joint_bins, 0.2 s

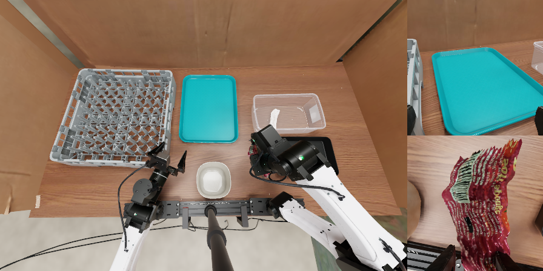R joints 32 65 63 -83 1 18, 164 -162 186, 13 3 -99, 23 -97 0, 30. L joints -19 0 0 -6 4 -2, 228 156 177, 91 -40 -11, -40 -92 4, 94. Camera 70 36 790, 33 0 -95, -2 -100 -1

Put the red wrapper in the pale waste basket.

155 139 141 122 127 140 69 128 128 128 128 128 128 255
